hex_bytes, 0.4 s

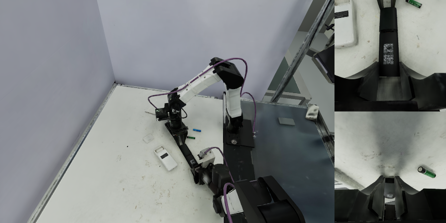R 72 810 546, 9 99 -12, 90 -3 43, 17. L 140 808 405, -38 38 84, 91 -1 41, 40. Camera 826, 1 73 68, 100 -1 0

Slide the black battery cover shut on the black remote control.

8028047FB8037FF7FFD2C800800800800800800C81
